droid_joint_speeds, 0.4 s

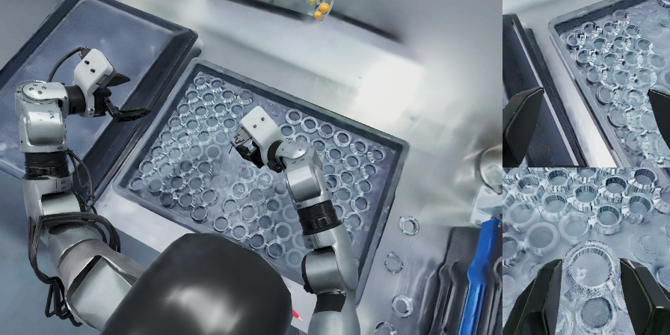R joints -80 -1 33 35 14 46 43, 331 142 97, 15 75 -65, 96 -26 -7, 39. L joints -19 67 38 14 -9 46 -78, 281 367 166, 72 -34 -60, -41 -91 2, 82. Camera 102 -3 710, 28 16 -94, 50 -87 0

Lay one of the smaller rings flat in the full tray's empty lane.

[0.01, 0.07, 0.07, 0.10, -0.04, -0.14, 0.00, 0.69, 0.00, 0.00, 0.00, 0.00, 0.00, 0.00, 0.00, 0.00]
